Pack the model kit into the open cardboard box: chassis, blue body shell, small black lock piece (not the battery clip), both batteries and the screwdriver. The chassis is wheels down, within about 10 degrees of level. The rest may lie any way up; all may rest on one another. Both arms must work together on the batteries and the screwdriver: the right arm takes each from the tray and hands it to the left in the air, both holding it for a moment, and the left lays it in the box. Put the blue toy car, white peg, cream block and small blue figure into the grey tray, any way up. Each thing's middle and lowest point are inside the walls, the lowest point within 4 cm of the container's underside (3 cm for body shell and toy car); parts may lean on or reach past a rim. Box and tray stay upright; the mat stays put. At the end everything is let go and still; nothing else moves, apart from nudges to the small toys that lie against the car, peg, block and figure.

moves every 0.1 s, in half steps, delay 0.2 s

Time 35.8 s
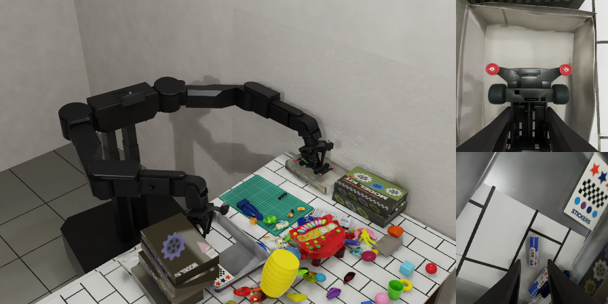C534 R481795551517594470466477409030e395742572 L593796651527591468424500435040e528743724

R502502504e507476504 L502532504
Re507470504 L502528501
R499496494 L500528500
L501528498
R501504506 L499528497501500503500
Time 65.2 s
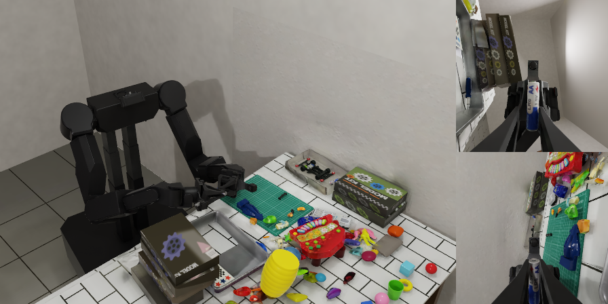C534 R498770578596515523493595470012e382791581 L493773583463470412507405529022e481821689

L500500500500500500493
L499500502500500500494
R502496501 L500500500500500500495
R502496501 L499500502500500500495
L502500501500500500505
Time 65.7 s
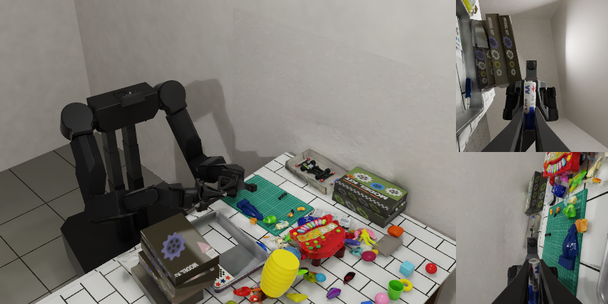C534 R498771578596515523492595470012e382792581 L493772583463470412507405529012e481821689

hold
hold
hold
R499500502500498500517
R499500502500498500517
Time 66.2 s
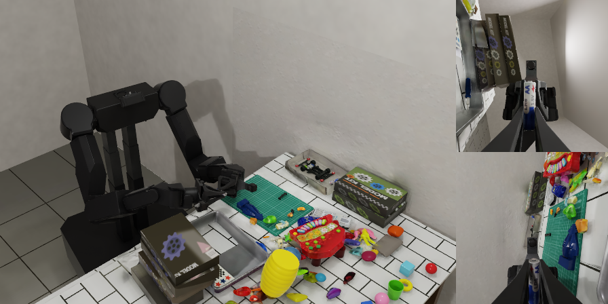C534 R498771578596515523492595470012e382792581 L493772583463470412507405529012e481821689

R500500500500500500511
hold
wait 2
R478498493499500504500 L512510525502498497500
R454494486496502509500 L523518552506498494500
R456486487494502506500 L524516550506498494500
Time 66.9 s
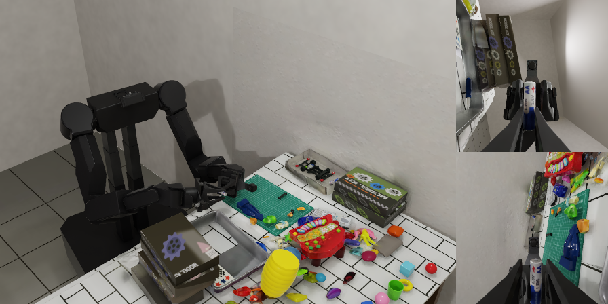C534 R498771578596515523493595470027e382792581 L493772583463470412507405529012e481821689

R461484483489502512500 L543516548511494488500
R471490493487502523500 L550512543517496482500
R476482493485502519500 L553508543518496481500
R474486492484502521500 L564504538517494478500e547472534
R471500490485504526500 L563502532517494478500e544468527
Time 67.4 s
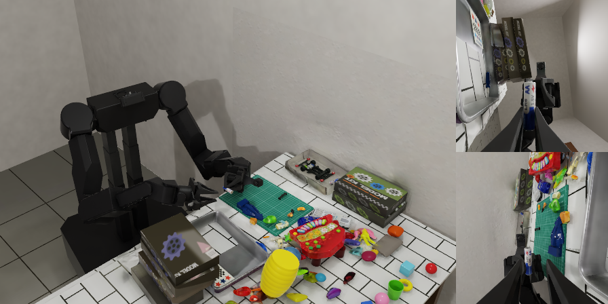C534 R491771576593530521478592468027e377786577 L500777593461483409499402519012e488819699

R473496489486502522500 L561492524514494483500
R474494488486502522500 L570494528516494479500
R471502486484504528500 L573508524521494480500
R474498485486504522500 L568510521521494483500
R474494485486504522500e498454484 L563510521521494483500
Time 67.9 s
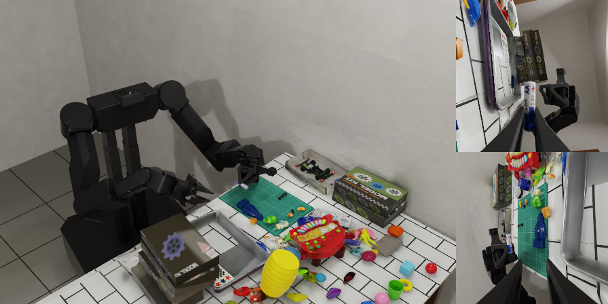C534 R486772575584551516458582462027e377775571 L514778600463504407481402504012e499811706

R471504486487504527500 L567512523521494480500
R477500487487502523500 L563510521519496482500
R476498482486502524500 L567510523521494483500
R471508476487506527500 L569510522522494481500
R475506473487506523500 L564510523518496483500
